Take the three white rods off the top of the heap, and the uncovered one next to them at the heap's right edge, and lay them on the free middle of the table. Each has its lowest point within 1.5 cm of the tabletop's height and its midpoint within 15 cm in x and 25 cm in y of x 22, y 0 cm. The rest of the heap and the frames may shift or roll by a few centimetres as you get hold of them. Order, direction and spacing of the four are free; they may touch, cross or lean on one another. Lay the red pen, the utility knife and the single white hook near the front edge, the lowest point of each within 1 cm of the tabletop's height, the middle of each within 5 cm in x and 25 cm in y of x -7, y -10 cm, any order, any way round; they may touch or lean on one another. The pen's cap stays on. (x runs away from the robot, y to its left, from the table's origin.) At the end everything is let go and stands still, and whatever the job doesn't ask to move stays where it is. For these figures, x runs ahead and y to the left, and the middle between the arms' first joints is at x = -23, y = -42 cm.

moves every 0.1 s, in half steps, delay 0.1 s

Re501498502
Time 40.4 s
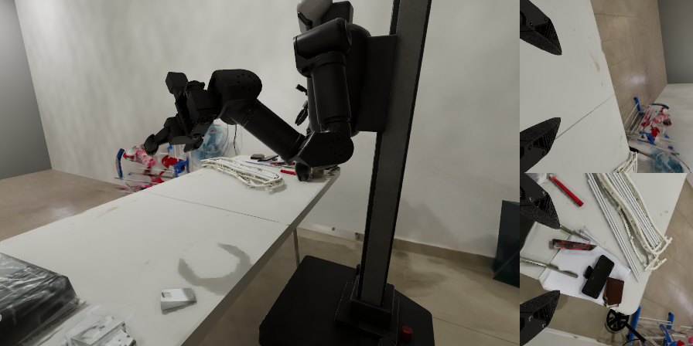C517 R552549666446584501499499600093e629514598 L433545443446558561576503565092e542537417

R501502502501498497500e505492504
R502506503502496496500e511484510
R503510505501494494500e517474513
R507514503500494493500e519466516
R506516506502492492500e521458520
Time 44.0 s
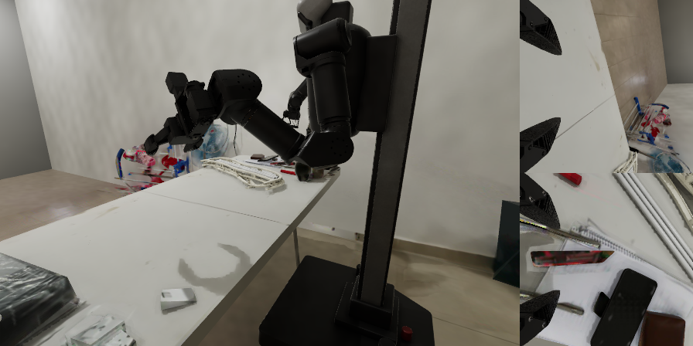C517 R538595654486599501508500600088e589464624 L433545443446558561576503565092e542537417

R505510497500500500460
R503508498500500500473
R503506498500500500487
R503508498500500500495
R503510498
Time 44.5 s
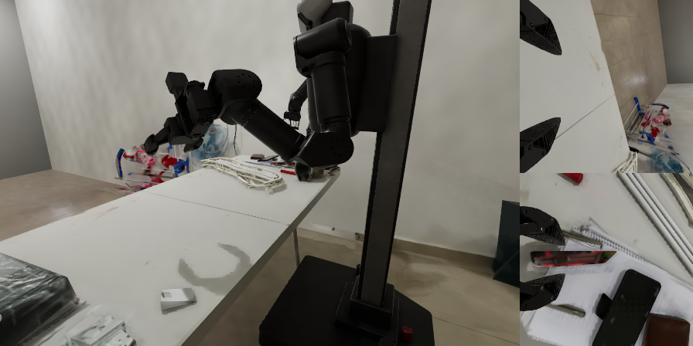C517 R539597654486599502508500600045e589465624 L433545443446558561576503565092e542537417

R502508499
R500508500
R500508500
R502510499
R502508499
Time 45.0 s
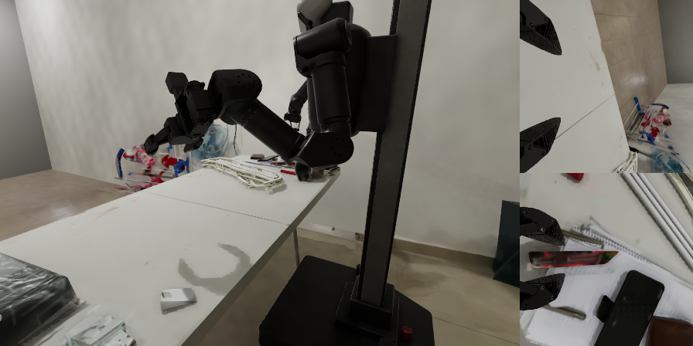C517 R539599654486599501508500600045e588466624 L433545443446558561576503565092e542537417

R500508500
R500510500
R500510500
R500508500
R499508498
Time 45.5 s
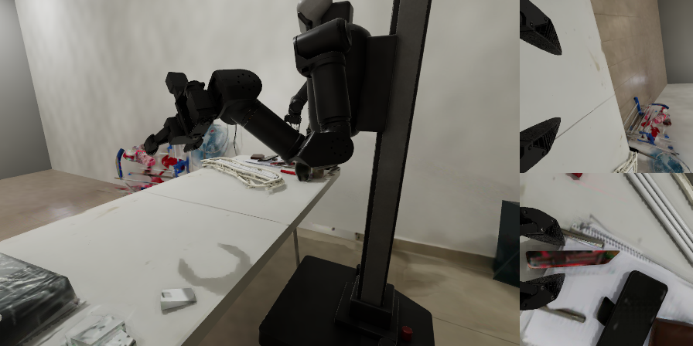C517 R540602654487599502508499600045e587467623 L433545443446558561576503565092e542537417

R499508498
R500506500
R500506500
R499508498
R499508498
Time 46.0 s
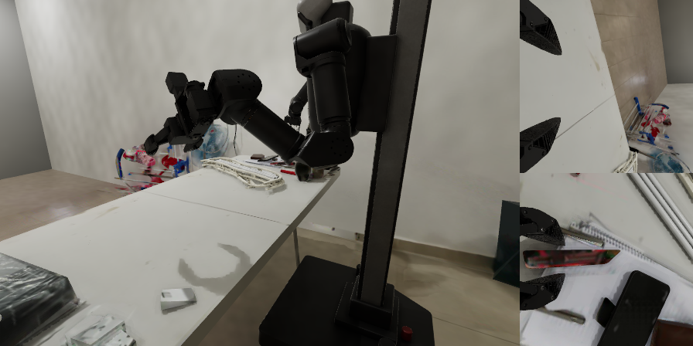C517 R539603654486599502508499600045e586468623 L433545443446558561576503565092e542537417

R499508498
R499508498
R499506498
R499508498
R499510498
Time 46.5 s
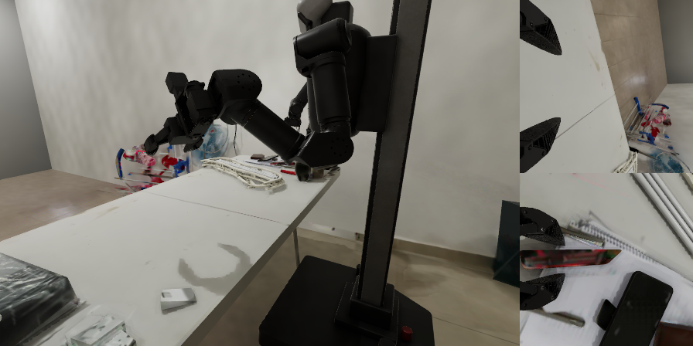C517 R539605654486599502508499600045e586469623 L433545443446558561576503565092e542537417

R500500500
R500500500
hold
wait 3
R501496497500500500460
R501492494500500500460
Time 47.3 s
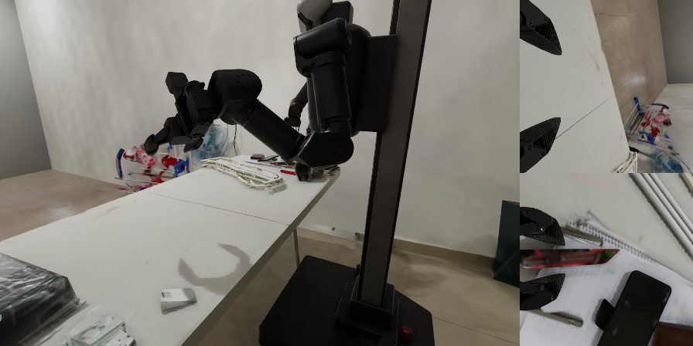C517 R539605654486599501508500600036e585470623 L433545443446558561576503565092e542537417

R502494496500500500465
R500496500500500500473
R498498501500500500473
R498498501500500500473
hold
R498480501
R498460501
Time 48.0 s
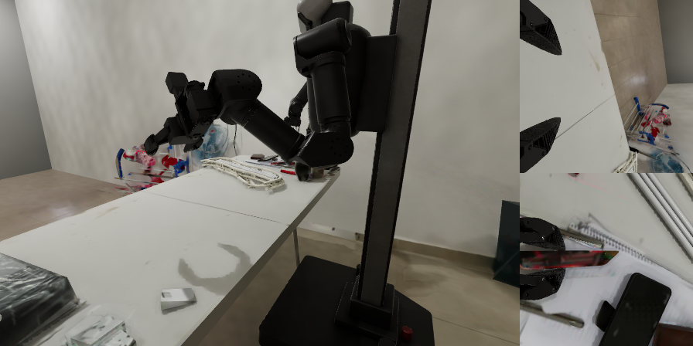C517 R540603653487599501508500600028e588467623 L433545443446558561576503565092e542537417

R494432494
R494412487
R487408471
R484412458
R488450470
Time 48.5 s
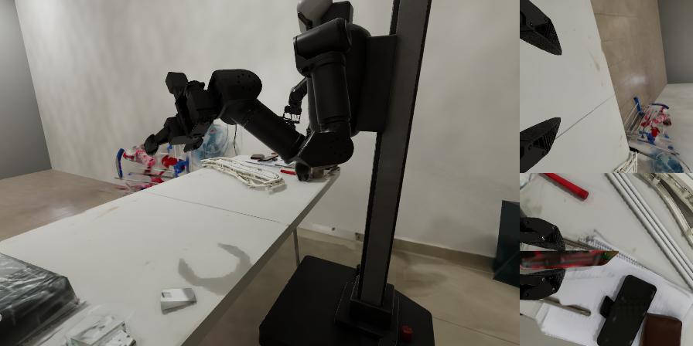C517 R540584647488599501508500600028e596458624 L433545443446558561576503565092e542537417

R489482490
hold
hold
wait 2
R487498494e496498500
R454496479505494504490e474494500
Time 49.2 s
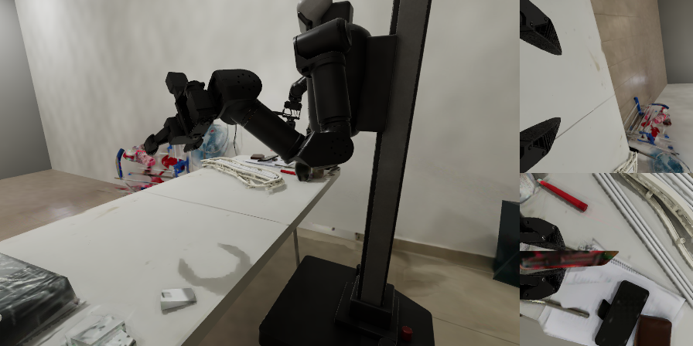C517 R538582646487599501508500600028e596456623 L433545443446558561576503565092e542537417

R410492452508486509490e446486496
R374492409506482510490e418486492
R354498364506478510490e394492483
R348508314503474512490e375500471
R366520263496474509490e364512459
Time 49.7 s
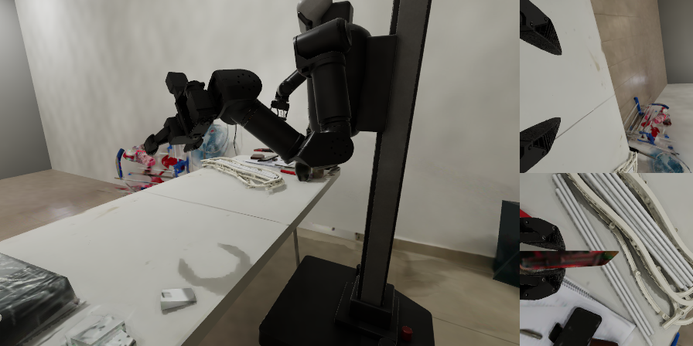C517 R505580620476597506494493600028e576455618 L433545443446558561576503565092e542537417

R402528222493476504490e362528444
R445530191488480500490e366542430
R496528179485482495490e374552417
R541520189485482488490e390558408
R579508215485484483490e407560405
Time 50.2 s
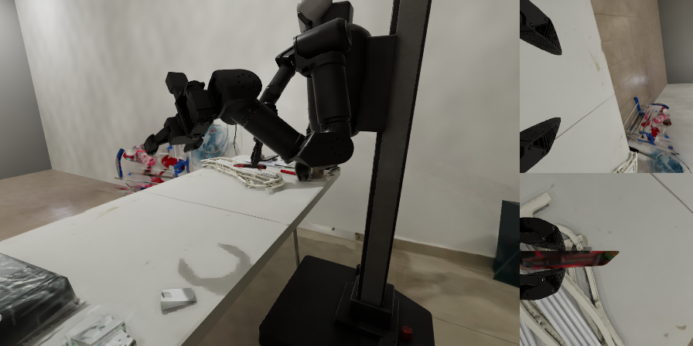C517 R494586546477597495479500598028e545463602 L433545443446558561576503565092e542537417

R594494255488488484490e429556410
R599486306491488485490e447550422
R585482356492490486490e465538439
R555488417495494491490e481522462
R521494466e492510484
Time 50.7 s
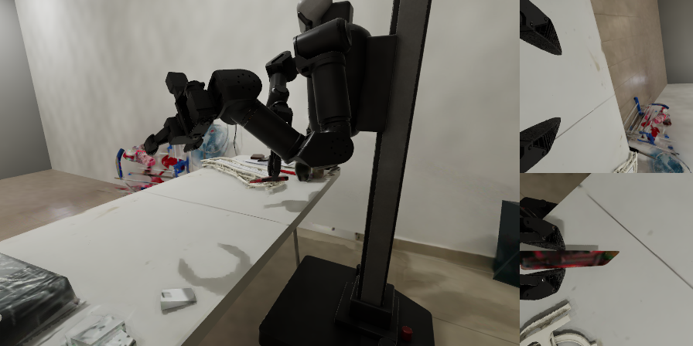C517 R515583502489599486472510595028e532473585 L433545443446558561576503565092e542537417

R504498491
R500498496
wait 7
R501512494e500516496
R508538474e501556486
R520568452e508600471
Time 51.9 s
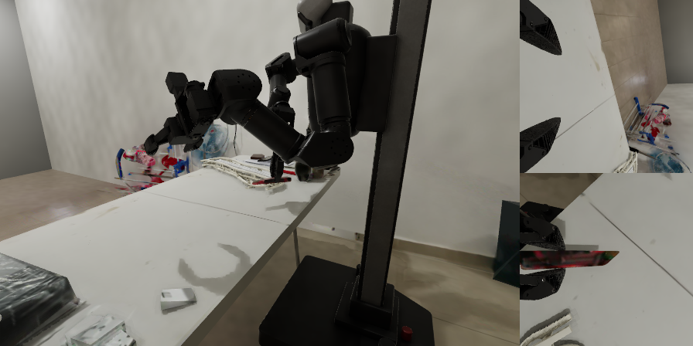C517 R515586500489598487472510595028e532481581 L433545443446558561576503565092e542537417

R536588433e520628460
R548590429e533632454
R549576435e537612456
R538550455e528572469
R518520480e512530485
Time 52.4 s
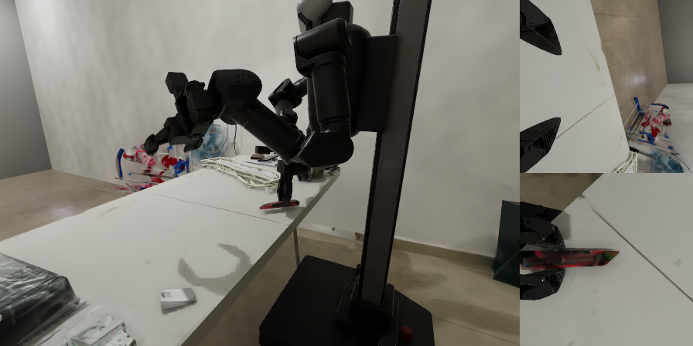C517 R524605485490599486471510595028e537504573 L433545443446558561576503565092e542537417

R502504496
hold
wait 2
R498500501500500500514
R498500501500500500514
R500500500500500500512
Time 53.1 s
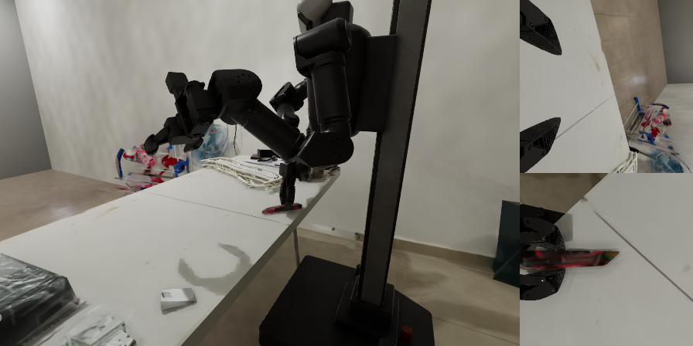C517 R524606485490598486472511595032e538507572 L433545443446558561576503565092e542537417

R500500500500500500506
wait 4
R500498500
R500496500
R500472500e515514512
R500450500500500496500e517514520
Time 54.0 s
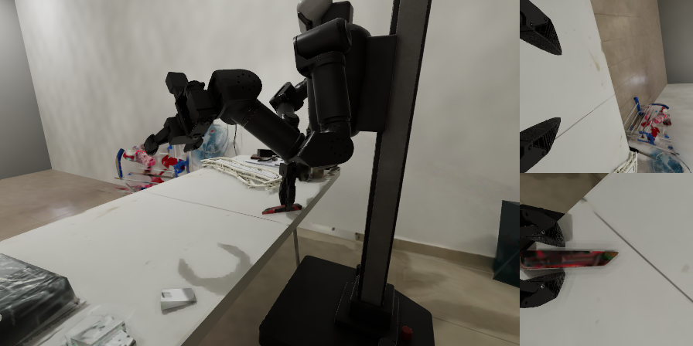C517 R524604485490599487471509595041e538506573 L433545443446558561576503565092e542537417

R502416492492502486500
R500390493487502482500
R490378499491502489500
R491378501496500493500
R495426496
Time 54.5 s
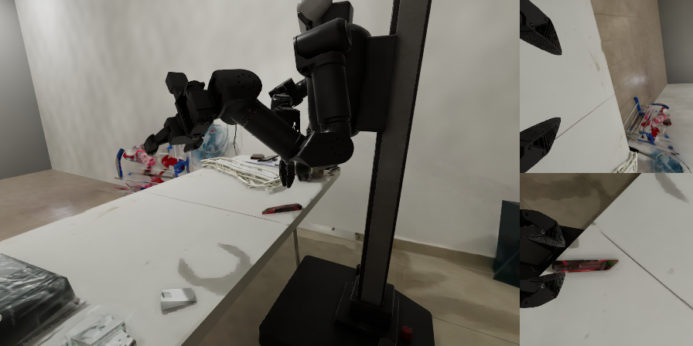C517 R526578485503598481474519595041e538501579 L433545443446558561576503565092e542537417

R492476498
hold
hold
R499508517502502499500e505498511
R490528560508506498500e510486531
R477550620516512495500e519470558
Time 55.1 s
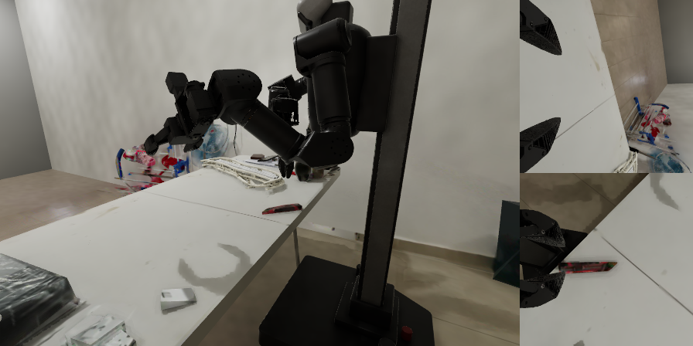C517 R524577489502598482475518595041e539496584 L433545443446558561576503565092e542537417

R469562679523520491500e533454581
R470562727526528489500e547440596
R480552763526536489500e565428606
R500534779523542488500e584420603
R522514777519548489500e601420595
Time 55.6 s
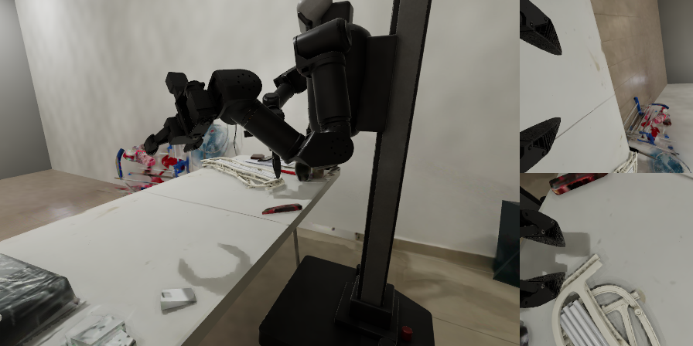C517 R520590546511599500502500600041e552483605 L433545443446558561576503565092e542537417

R545496757513552490500e614424583
R563484722506554494500e621434567
R573480680500552496500e622448550
R576480639494548499500e612464534
R564484601494542501500e597476520
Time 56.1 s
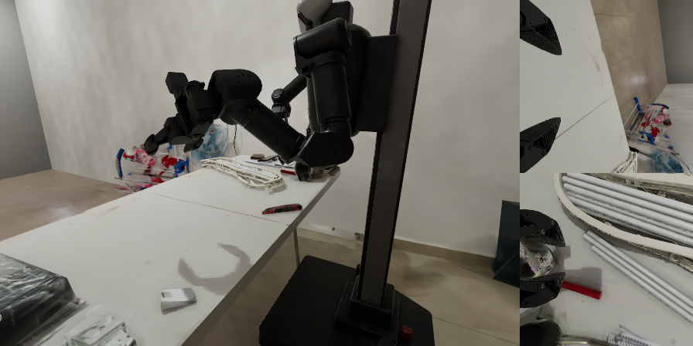C517 R536587598516599496546497589041e579468621 L433545443446558561576503565092e542537417

R550488566494530501500e573486512
R527494533494518501500e541494505
R510496513498508501500e515498502
hold
hold
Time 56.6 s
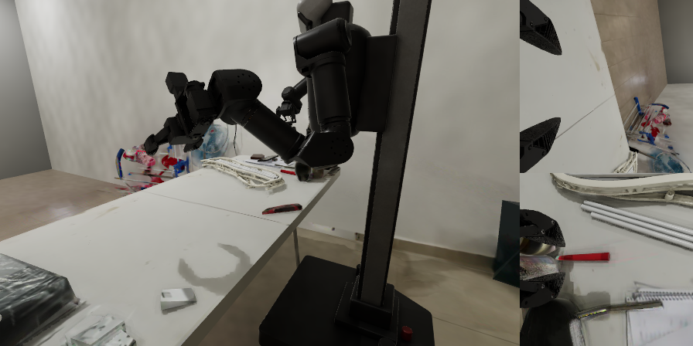C517 R543586607514598490558500581041e591466624 L433545443446558561576503565092e542537417

hold
hold
R500526500e485510498
R498580501e454532493
R504624495501496497500e432554488
R512608488500494496500e442554486
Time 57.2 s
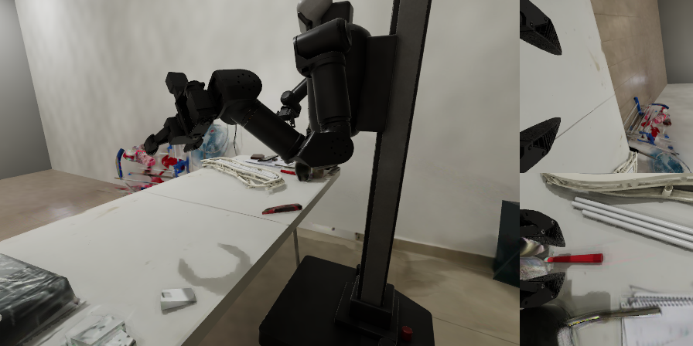C517 R542599607513599491558500581041e586469623 L433545443446558561576503565092e542537417

R512552488e474528492
R502512499
hold
hold
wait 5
R499500498498500501460
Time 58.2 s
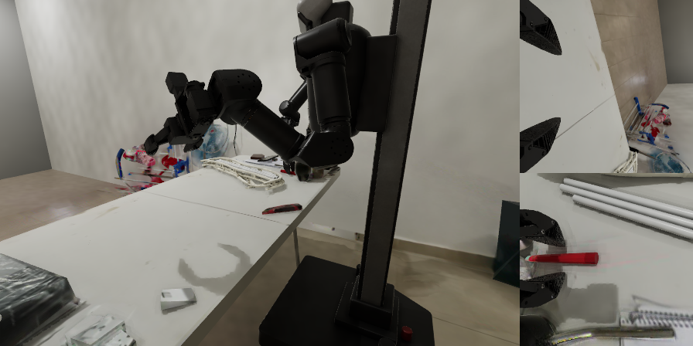C517 R543606606515598490557500582041e580474622 L433545443446558561576503565092e542537417

R498500497499500503460
R499500498501500502470
R501500497500500500486
R501500497499500498486
R502500499499500498486
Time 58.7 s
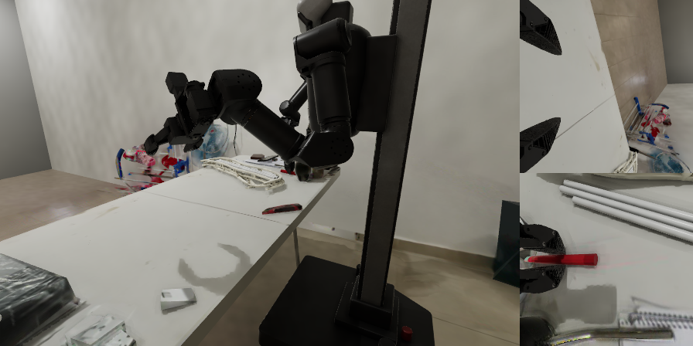C517 R542606606514599490557500582016e581474622 L433545443446558561576503565092e542537417

hold
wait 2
R502480499
R500460500
R496430500
R496410500
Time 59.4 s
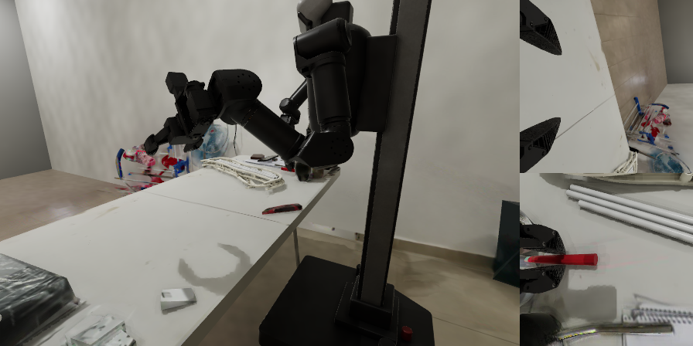C517 R543598605515598490557500582016e585470623 L433545443446558561576503565092e542537417

R494402501
R492400502
R494400501
R492402502
R494402501
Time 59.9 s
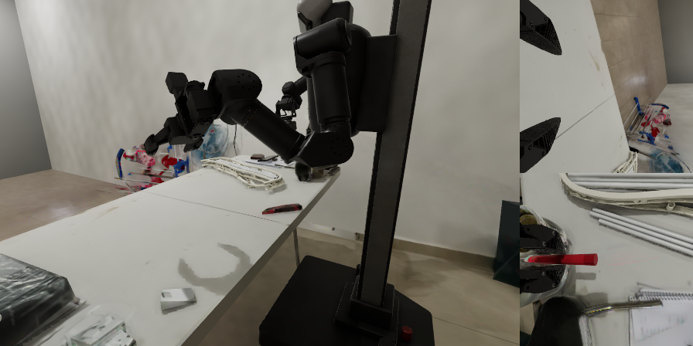C517 R543576605515598490557500582016e595462624 L433545443446558561576503565092e542537417

R494402501
R494442501
R494482501
hold
hold
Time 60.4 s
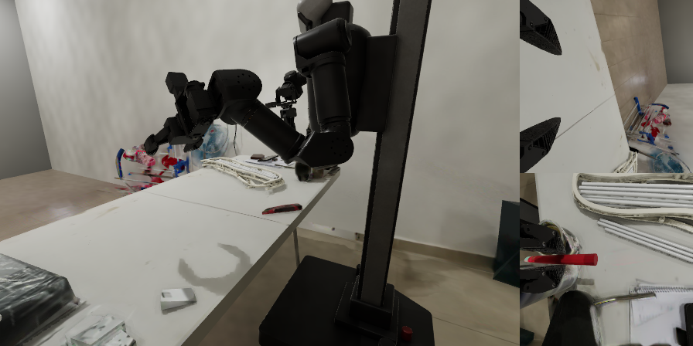C517 R542561606514598490557500582016e599458623 L433545443446558561576503565092e542537417

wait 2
R497500499502498499490e496500500
R486504492503492498490e474496500
R469512479507482496490e441494499
R452520464510474496490e412498495
R440530436509468495490e389506488
R434542400504462495490e370522476
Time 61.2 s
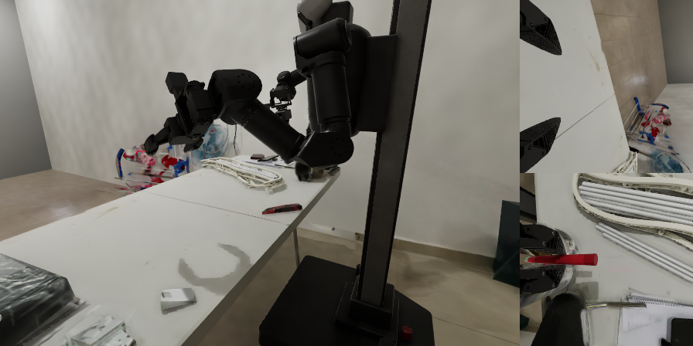C517 R533564598518598499542493590016e584460621 L433545443446558561576503565092e542537417

R432552361500456496490e362540462
R439556324492454498490e362558446
R452554288484456500490e371572431
R472546266479460501490e386580422
R494532260475464501490e403584414
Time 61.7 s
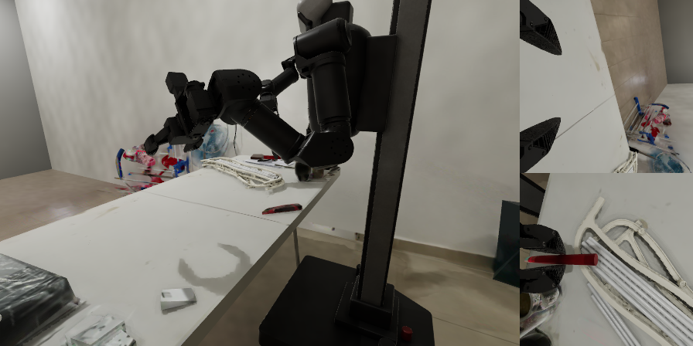C517 R519577552519598498505501600016e553472608 L433545443446558561576503565092e542537417

R510516271472468501490e424578415
R519502301474476500490e445568421
R518494346478484499490e464552438
R511494407487490501490e481532462
R503498463494496501490e493514485
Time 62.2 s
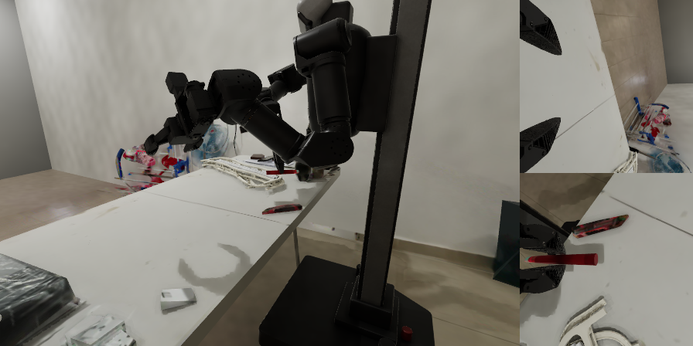C517 R523578510521596484486519597016e539486592 L433545443446558561576503565092e542537417

R499500491
hold
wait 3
R495512491e498510492
R486544478e493532474
R485580460500502500490e492558449
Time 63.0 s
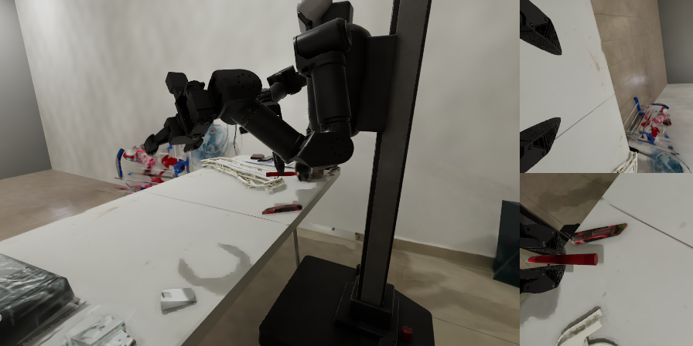C517 R521582506520596482485521597016e538491587 L433545443446558561576503565092e542537417

R489606448e493574431
R501610443e498576424
R507594451e503564432
R511560468e504540453
R508526486e502518480
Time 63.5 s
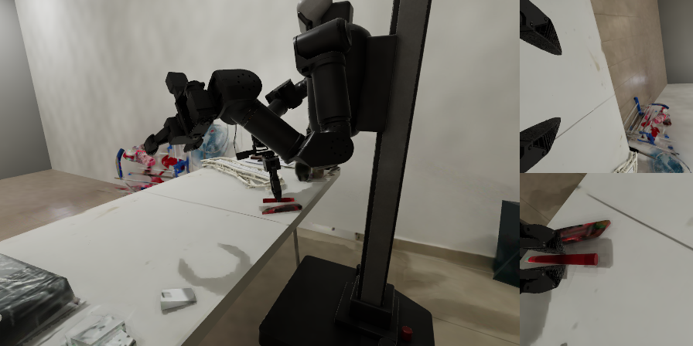C517 R520605494520596482486521597016e537504574 L433545443446558561576503565092e542537417

R502506496
hold
hold
hold
R500500500500498500515
R500498500500498500515
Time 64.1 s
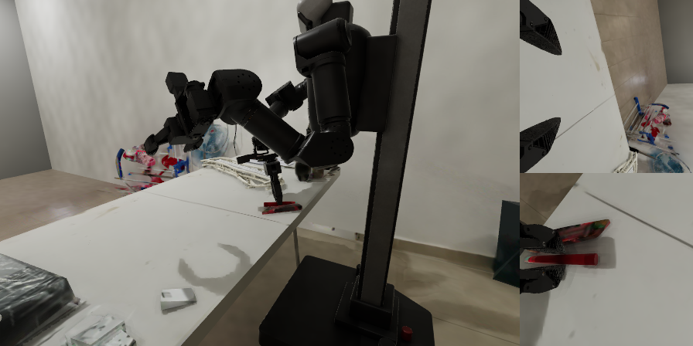C517 R520605494520596482486521597017e537506572 L433545443446558561576503565092e542537417

R499496498500500500513
R498494501500500500506e511516503
R500472500e513512511
R501452497
R500414496
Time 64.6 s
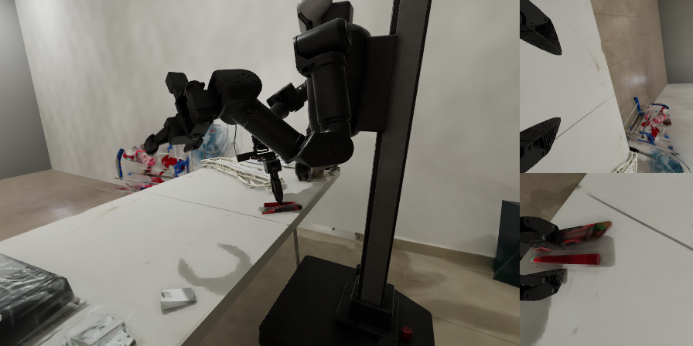C517 R520600493521596483486521597030e538506574 L433545443446558561576503565092e542537417

R497390499
R496380500
R496382500
R494430501
R496478500
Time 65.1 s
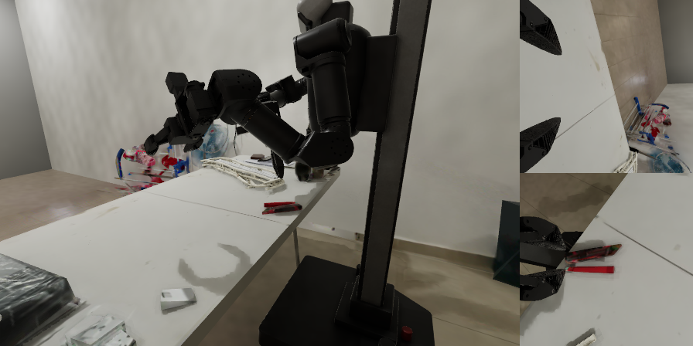C517 R520574493520596482485521597030e537498580 L433545443446558561576503565092e542537417

R500500504
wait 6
R496506509503504501500e502498503
R480520533508512505500e506494517
R457536568515524509500e514488534
R439548603521534515500e520482549
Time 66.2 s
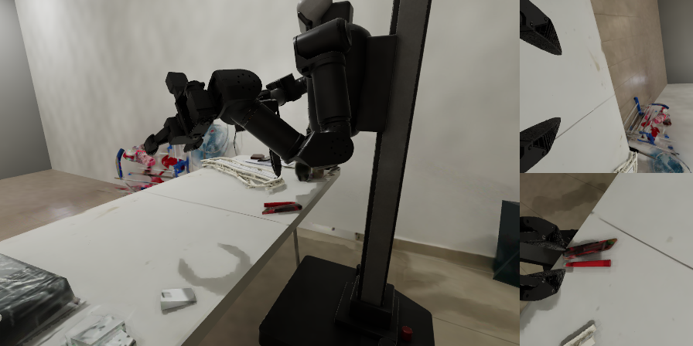C517 R515578501516598486494515599030e538496585 L433545443446558561576503565092e542537417

R426552637524542520500e529474559
R422548663526546524500e536470567
R419538686527550528500e543466570
R424524697526550531500e550464570
R433506705525550534500e557464566
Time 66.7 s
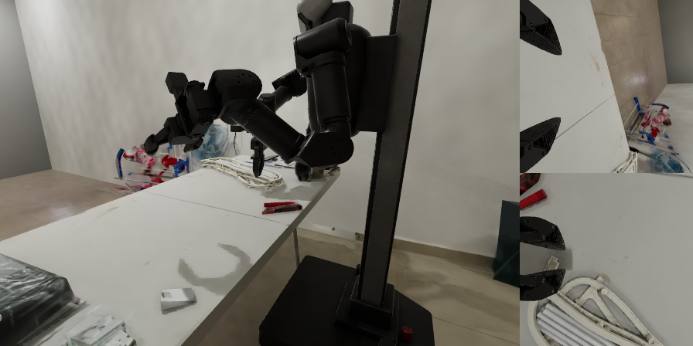C517 R494589544490599508537496593030e548489600 L433545443446558561576503565092e542537417

R445490698524546535500e558464561
R460478684521540534500e558466553
R472470660517534532500e555470544
R483468633512528528500e549476534
R490470598508520521500e538482524
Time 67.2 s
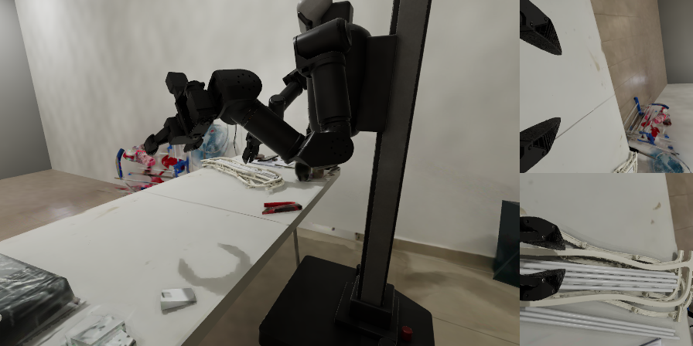C517 R484584586470590531567497574030e560482612 L433545443446558561576503565092e542537417

R497482556505512511500e523490514
R497492518503504505500e508496505
hold
hold
hold
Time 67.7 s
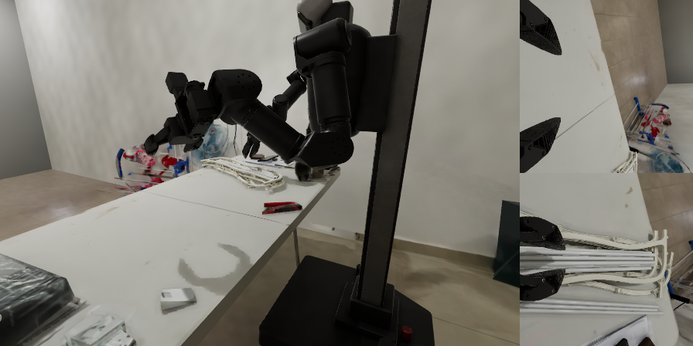C517 R483581596466587536572500569030e565480615 L433545443446558561576503565092e542537417

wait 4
R502504499500500500517
R502508499500500500517
R505512497500500500513
R503512498500502500505
R503512498
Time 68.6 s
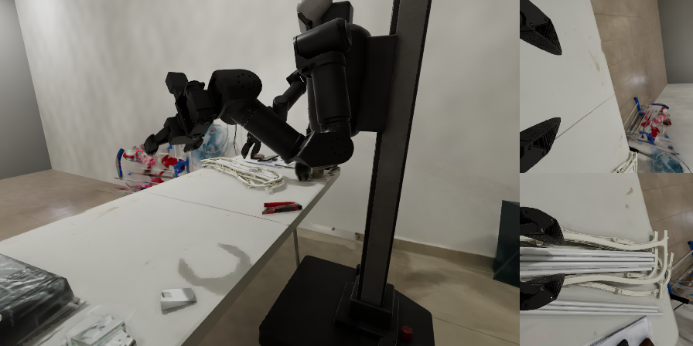C517 R483582595466586537573500569046e564480615 L433545443446558561576503565092e542537417

R503512501
R501512502
R501510502
R500510500
R501512502
